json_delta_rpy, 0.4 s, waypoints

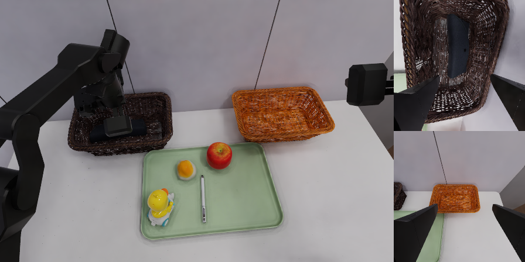R 354 -332 365, 76 0 -64, -1 -100 0, 85. L 525 193 157, 35 8 -93, 92 14 36, 80. Camera 54 25 667, 59 -6 -80, -11 -99 0

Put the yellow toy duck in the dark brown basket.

{"right": {"position": {"x": 0.0, "y": 0.0, "z": 0.1}}, "left": {"position": {"x": -51.4, "y": -41.2, "z": 15.3}, "rotation": {"roll": 5.7, "pitch": 1.5, "yaw": -24.6}}}
